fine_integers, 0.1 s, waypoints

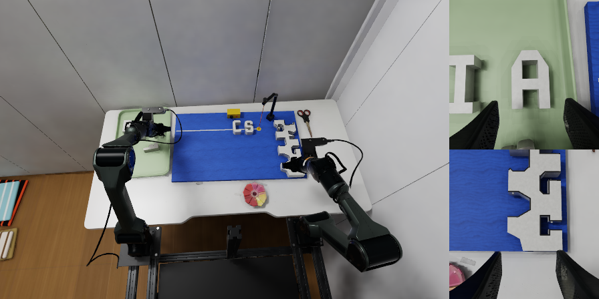R 230 -298 175, 49 0 -87, 0 -100 0, 46. L 478 292 81, 53 1 -85, 0 -100 -1, 51. Camera -169 14 1057, 47 -3 -88, -6 -100 0
23016,-29751,17541,-30380,-27,-7988,4634,47775,29166,8086,-30109,54,-8551,5129

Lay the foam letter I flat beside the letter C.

23087,-29821,17511,-30301,32,-8060,4660,48024,33158,8086,-30073,-241,-8587,5130
